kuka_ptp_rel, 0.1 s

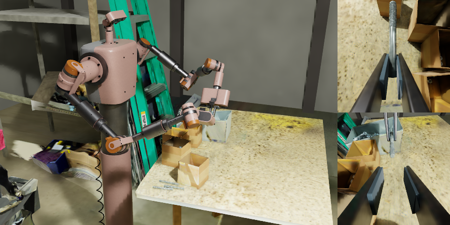R joints 147 -81 -104 -63 74 96 -60, 553 -97 217, 4 83 -55, 100 -6 -1, 26. L joints -144 -88 141 -79 -65 82 36, 558 31 195, -1 -59 -81, -100 4 -2, 9. Camera 948 -1676 862, -32 88 -34, 94 34 0

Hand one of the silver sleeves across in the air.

R: PTP_REL {A1 -0.07, A2 1.04, A3 -1.87, A4 -5.50, A5 -2.42, A6 3.23, A7 5.44}
R: GRIP(25.5)
L: PTP_REL {A1 -0.23, A2 2.98, A3 0.96, A4 -3.27, A5 0.62, A6 2.35, A7 -0.65}
L: GRIP(0.0)
